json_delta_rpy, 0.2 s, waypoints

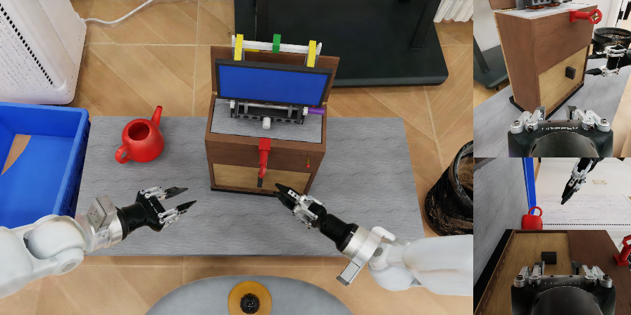R 431 -69 317, 60 80 0, 0 1 100, 46. L 411 134 339, 50 -70 -52, -81 -58 0, 34. Camera 84 27 1233, 43 0 -90, 0 -100 0

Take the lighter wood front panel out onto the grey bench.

{"right": {"position": {"x": 3.1, "y": 1.7, "z": -8.0}, "rotation": {"roll": -0.1, "pitch": 0.0, "yaw": -0.1}, "grip": 0.46}, "left": {"position": {"x": -1.0, "y": 5.0, "z": -7.1}, "rotation": {"roll": -0.5, "pitch": -0.4, "yaw": -1.0}, "grip": 0.35}}
